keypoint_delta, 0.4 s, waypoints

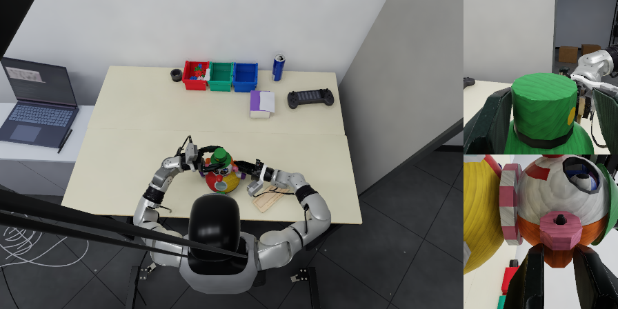R 2 879 421, -94 0 34, 0 -100 0, 20. L -53 809 420, 98 -14 14, 14 0 -99, 57. Camera 1058, -2 88 47, 100 2 0

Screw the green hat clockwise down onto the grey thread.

R500500500500480500500520500 L512501465499499587454499563
